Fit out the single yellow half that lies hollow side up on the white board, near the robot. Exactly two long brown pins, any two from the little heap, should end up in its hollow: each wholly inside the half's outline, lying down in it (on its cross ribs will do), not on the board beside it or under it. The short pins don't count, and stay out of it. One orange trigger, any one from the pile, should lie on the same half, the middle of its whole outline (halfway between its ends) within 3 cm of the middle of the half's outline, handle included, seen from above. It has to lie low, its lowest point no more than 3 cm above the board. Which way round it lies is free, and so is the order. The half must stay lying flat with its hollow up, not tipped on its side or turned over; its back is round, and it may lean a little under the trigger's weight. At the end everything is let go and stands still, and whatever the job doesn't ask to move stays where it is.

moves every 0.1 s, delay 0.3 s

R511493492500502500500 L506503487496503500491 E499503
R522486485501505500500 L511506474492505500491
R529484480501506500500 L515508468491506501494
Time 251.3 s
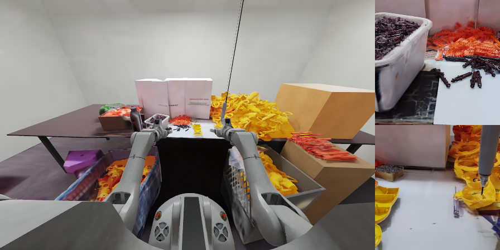C528 R557616438499542591600499501119e549596281 L448618437501545589600499500119e435596281 E500527

R519492485500504500500 L511506478494504500500
R520492485500504500500 L511506478493504500491
R526488482500506500500 L513507472492506501491
R529485479500506499500 L516506469491507501500
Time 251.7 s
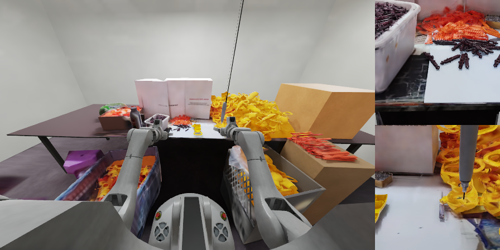C528 R564610433504541591600500496119e549597278 L451620428505553585600500494109e433596280 E500527

R519491486500504499500 L509505479494504501500
R521491486500504500500 L510504479496505501492
R516495490500503500500 L509503485496503500492
R518492487500504500500 L505507479492503502500e442470511
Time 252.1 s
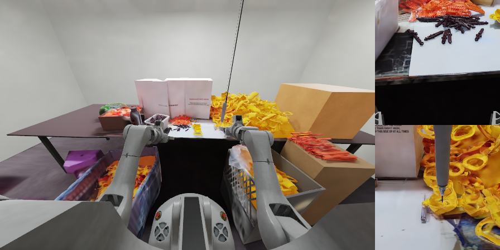C528 R572605427509540591599500490119e550598276 L456622418510562578599500487099e429595280 E500527

R524488482500506499500 L504506472489504504500e438460517
R520490486500505499500 L500505474490503504500e449465514
R519491486500504500500 L501506467489504504491e456465513
R526488482501505500500 L502507462488505505491e462466512
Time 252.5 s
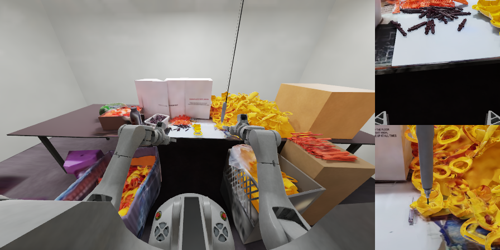C528 R579601423514539591599500485119e550599275 L462624412515565575598498481091e420592280 E500527

R529484479501506500500 L504507460488506505495e470468512
R520491485500504500500 L500504473492504504500e478475509
R520490485500505499500 L500503479494504504491
R525488482500506499500 L507505474493505503491
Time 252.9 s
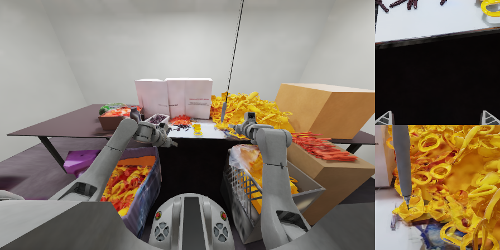C528 R588595417520538590598500479119e550599274 L466626400518574565597499475081e407582284 E500527

R530485479500506500500 L512506469491506503500
R521490486500504500500 L495498487496501504500e469444514
R519487487501504499500 L490492494498501504492
R524483483501505499500 L506498479494504503492
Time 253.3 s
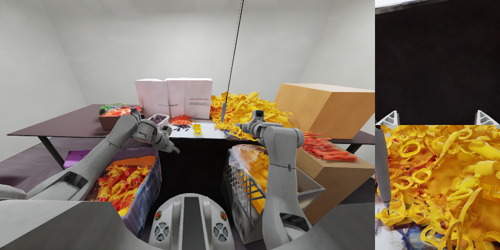C528 R596590410526538589596499472119e551599274 L473630387521582553594498466071e400571288 E500527

R530481480503507499500 L510501473492505504500e493450520
R517491487499504500500 L500490494498502502500
R507498493e462486515 L498487506
R514494488497502501500e455481521 L506499489497502502491
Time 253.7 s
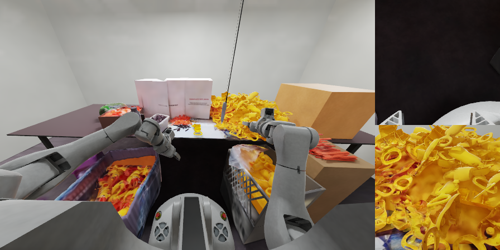C528 R605584404532535588594499466119e551599274 L475633376519588543592499461062e393553294 E500527

R515486484499503502500e458479524 L511504475493505504491e506468518
R520481480500505502500e467480523 L512496479494505504500
R515483484501504502500e478484518 L508491491498503502500
R512483488501503501500e488488514 L508493492498503502492
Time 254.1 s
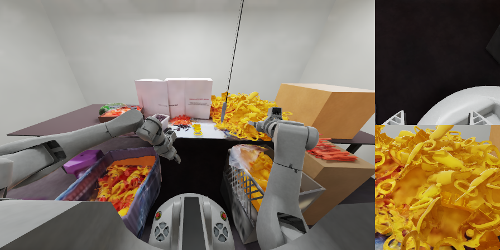C528 R613582400537535586592498461119e546597276 L476634370517591537590500457055e392543298 E500527

R513485490501503500500 L508500486496503502492
R512487492 L509497490498503502495
R512491492501502501500 L507497492498502501500
R510492494501502500500 L506497493498502501500
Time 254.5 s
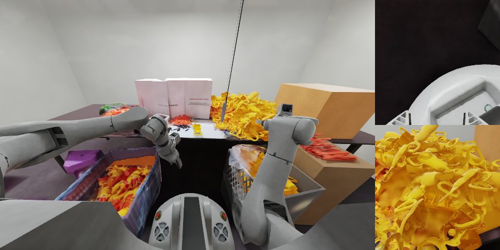C528 R619577394541536584590498457119e539593281 L479634362515594529588500452047e395534303 E500527

R508493495501502500500 L504500493e506485507
R507495495e490493506 L504499495499501501500e505483506
R507495496501502500500e488491507 L505495499
R503495499 L505497497499501500500
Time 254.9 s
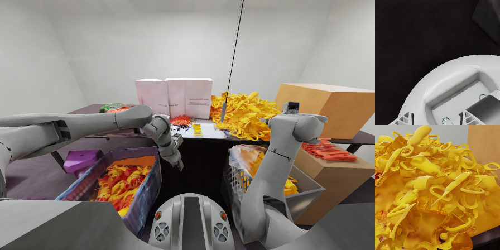C528 R623574392543535583589498455119e539591284 L481635358514596525586501449044e397530306 E500527

R505496497 L504501493498501500500e506487505
R506496496500502500500e494493506 L502501494498501501500e507483506
R505497497e492493506 L503494502
R499497502 L503496502
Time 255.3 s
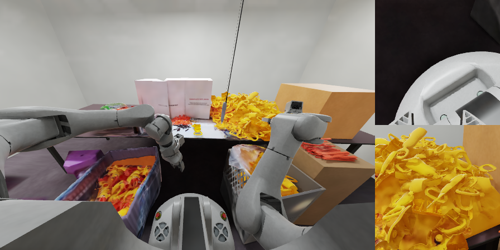C528 R624573390544535583589499454119e536589285 L482635356514596524586501448044e399525308 E500527

hold
hold
hold
hold
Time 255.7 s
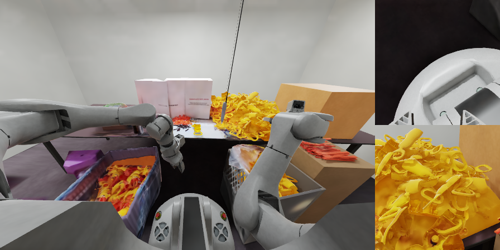C528 R626572389545535582588499452119e535588286 L483634356513596523585501448044e400522309 E500527

hold
B505500501
B510500501
B515500500
B519500499
B521500499
B521500499
B521500500
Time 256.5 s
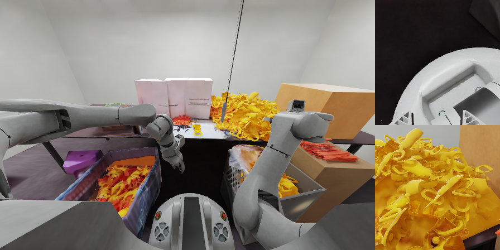C527 R629571392546535582587499451119e537587289 L486633359513596523585501447044e403521313 E500527

B521500500
B521500499
B521500499
B521500499
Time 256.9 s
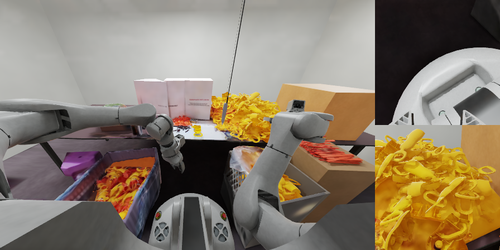C527 R629566397547535581587499451119e536583295 L486629365513596523585501447044e402517320 E500527

B521500499
B522500499
B522500499
B522500499
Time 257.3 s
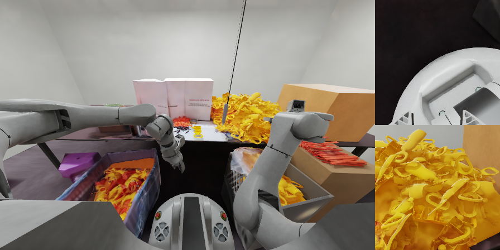C528 R629567390547535581587499450119e536584289 L486630359514596523584501446044e402518315 E500527

B522500499
B521500499
B521500499
B521500499
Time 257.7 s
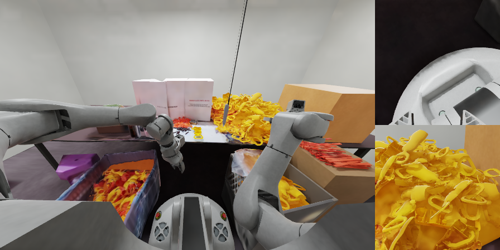C528 R628571390546535582587499452119e537588288 L485634357513596523585501447044e402522311 E500527

B521500499
B521500498
B521500498
B521500499
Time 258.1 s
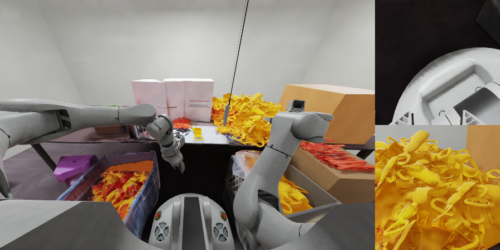C528 R628571388546535582587499451119e536588286 L485634355513596523585501447044e402521310 E500527

B522500499
B522500499
B522500499
B522500499
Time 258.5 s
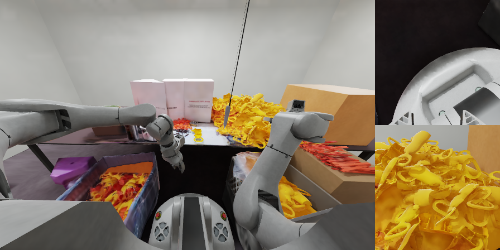C528 R629570393545535582588499452119e537587290 L486633359513596523585501448044e403521313 E500527

B521500499
B521500498
B521500498
B521500498
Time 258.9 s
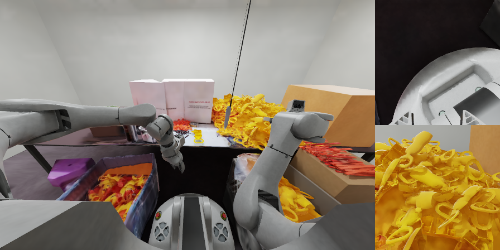C527 R629569394546535582587499451119e537585292 L486632361513596523585501447044e403519316 E500527

B521500499
B521499499
B522499499
B522499499
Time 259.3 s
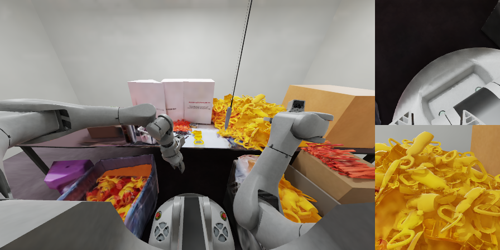C528 R630568392546535582587499452119e538584290 L487631359513596523585501447044e404518313 E500527

B522499499
B522499498
B521499498
B521499499
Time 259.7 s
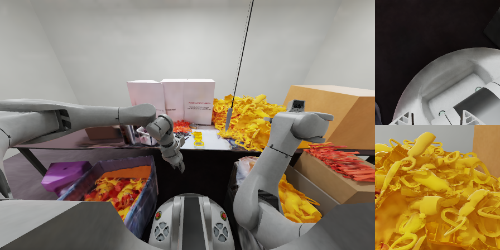C528 R632571391545535582588499452119e541587288 L490634357513596523585501448044e407521311 E500527

B521499499
B521499499
B521499499
B522499498
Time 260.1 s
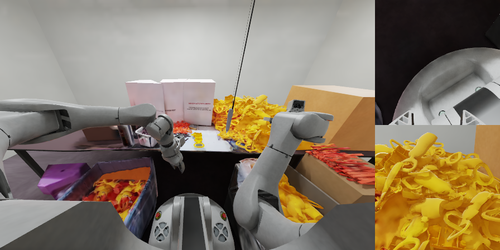C528 R631566391546535582587499451119e539583289 L488629358513596523585501447044e404517313 E500527

B522499499
B522499499
B522499499
B521499499
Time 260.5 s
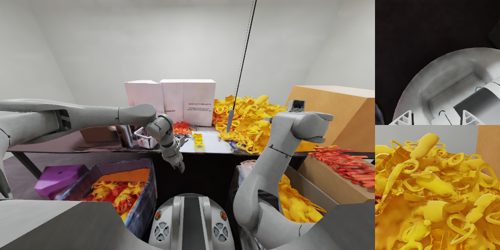C527 R631567395545535582588499452119e540584292 L488630360513596523585501448044e405518314 E500527

B521498498
B521498498
B521498498
B521498499
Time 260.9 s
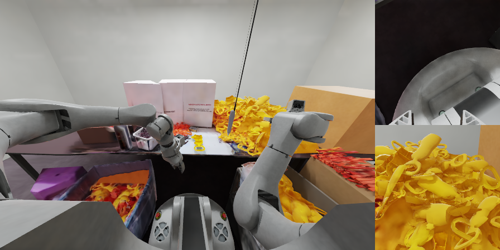C528 R625570393545535582588499452119e534587290 L482633359513596523585501448044e400521313 E500527

B522498499
B522498499
B522498499
B522498499
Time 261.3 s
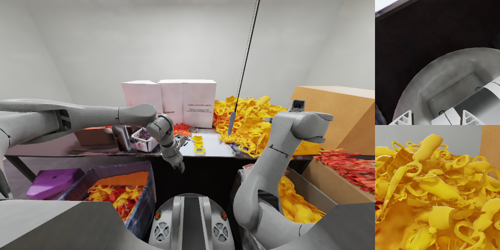C527 R631568391546535582587499451119e539584289 L488631358513596523585501447044e405518313 E500527

B521498499
B521498499
B521498498
B521498498
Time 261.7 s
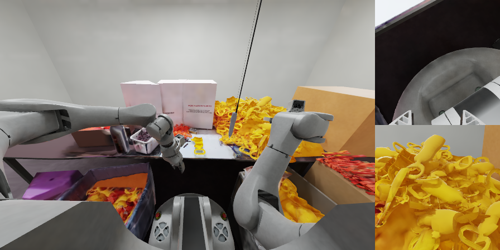C526 R632567388547535581587499451119e539583287 L488629357514596523584501446044e405517312 E500527

B521498499
B521498499
B522498499
B522498499
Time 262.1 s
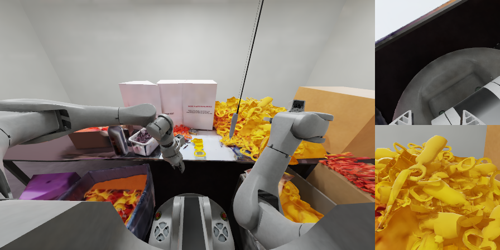C528 R630567393547535581587499451119e538583291 L487629361514596523585501447044e404517316 E500527

B522498499
B522498498
B521498498
B521498499
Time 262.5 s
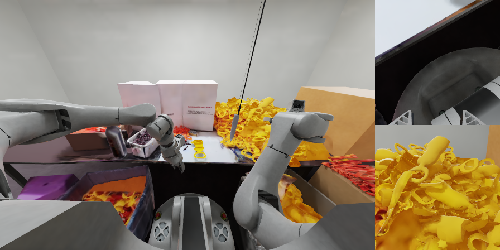C527 R630569392547535581587499451119e537586291 L487632360514596523584501446044e403519316 E500527

B521498499
B521498499
B521498499
B522498499
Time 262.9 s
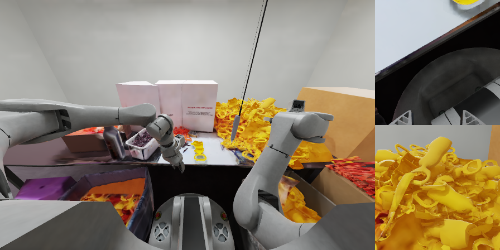C528 R632566389546535582587499451119e540582287 L489629356513596523585501447044e406516311 E500527

B522498498
B522498498
B522498499
B521498499
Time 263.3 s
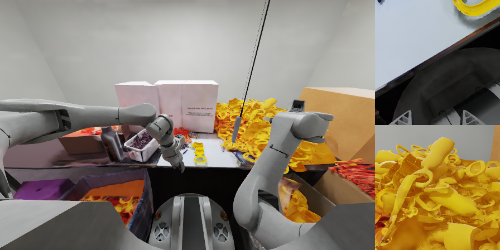C528 R628566393546535582587499451119e535582291 L484629360513596523585501447044e401516315 E500527

B521498499
B521498499
B521498499
B521498498
